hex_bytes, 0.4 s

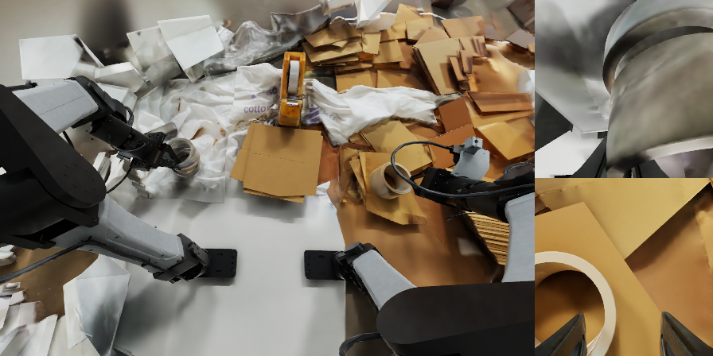R 385 447 140, 8 88 47, 95 7 -31, 46. L -264 496 208, 44 89 -12, 23 1 97, 13. Camera 561, -1 95 32, 100 1 0

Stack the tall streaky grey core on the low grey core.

7F57FD8A78057EA8188878087FA8607FA88B7EAFFF
